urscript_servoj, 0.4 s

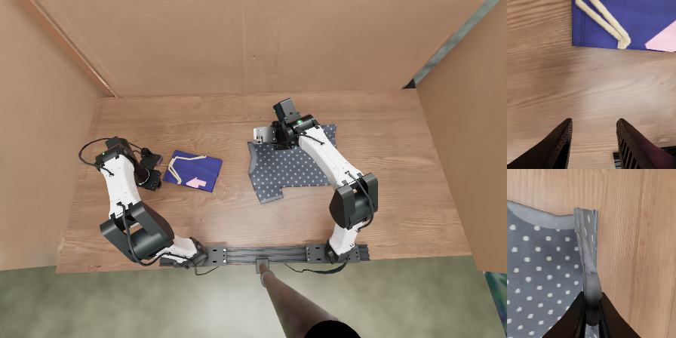R joints 24 113 98 -53 -9 -71, 426 -39 158, 33 28 -90, 93 5 36, 12. L joints 31 99 80 -72 -1 44, 259 416 135, -1 0 -100, -21 -98 1, 39. Camera 29 39 930, 33 0 -94, -2 -100 -1
servoj([0.4107, 1.9706, 1.7073, -0.9184, -0.1533, -1.2306]) # right
rq_move(223) # right
servoj([0.5458, 1.7228, 1.3908, -1.2606, -0.0232, 0.7676]) # left
rq_move(147) # left

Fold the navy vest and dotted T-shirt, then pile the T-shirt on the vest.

servoj([0.4241, 1.9087, 1.6329, -0.8833, -0.1311, -1.2037]) # right
rq_move(255) # right
rq_move(145) # left
